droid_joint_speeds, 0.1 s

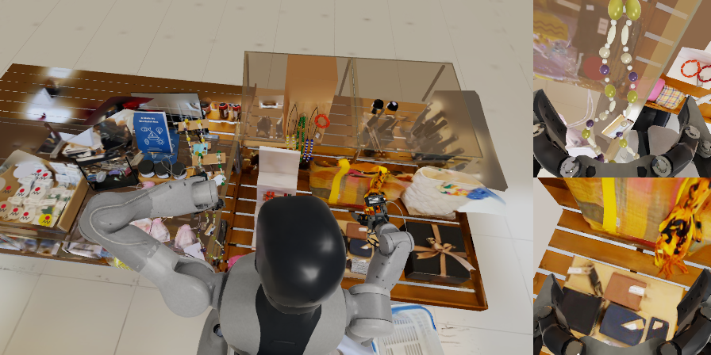R joints -94 -79 117 -117 -60 -31 70, 457 -342 265, 79 22 -58, 27 -96 -1, 126. L joints 131 33 -114 -125 -63 49 -19, 363 306 323, 24 8 -97, 33 -94 0, 126. Camera -186 43 1491, 53 4 -85, 11 -99 2

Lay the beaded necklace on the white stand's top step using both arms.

[0.00, 0.00, 0.00, 0.00, 0.00, 0.00, 0.00, 0.00, 0.05, -0.02, 0.00, -0.02, 0.00, 0.00, 0.15, 0.33]
